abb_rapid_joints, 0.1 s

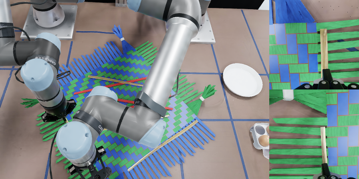R joints 93 -65 109 -135 -90 149, 563 -212 33, 1 0 -100, -56 83 -1, 0. L joints -114 -152 -41 -77 90 -58, 736 -94 34, 1 0 -100, 55 -83 1, 1. Camera 870 14 802, -50 6 -87, 1 100 6
T_ROB_R: MoveAbsJ [92.9,-65.2,108.5,-135.3,-90.2,148.9], vmax, fine, tool0;
T_ROB_R: g_MoveTo 0.0;
T_ROB_L: MoveAbsJ [-113.6,-151.9,-40.5,-76.5,90.3,-57.5], vmax, fine, tool0;
T_ROB_L: g_MoveTo 0.6;

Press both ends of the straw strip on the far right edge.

T_ROB_R: MoveAbsJ [90.4,-68.1,115.5,-138.9,-90.3,146.4], vmax, fine, tool0;
T_ROB_L: MoveAbsJ [-111.2,-156.4,-33.0,-79.9,90.3,-55.1], vmax, fine, tool0;
T_ROB_L: g_MoveTo 0.0;
